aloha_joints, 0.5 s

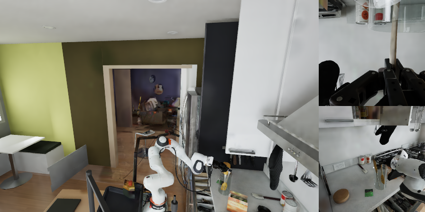R joints -74 -54 90 -145 21 202 41, 630 120 252, 93 -28 -25, 29 96 0, 10. Camera 20 -1106 1117, -2 97 -22, 100 2 0
[-1.287, -0.943, 1.568, -2.523, 0.371, 3.521, 0.708, 0.11]

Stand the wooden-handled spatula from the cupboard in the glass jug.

[-1.327, -1.030, 1.620, -2.543, 0.393, 3.568, 0.788, 0.00]
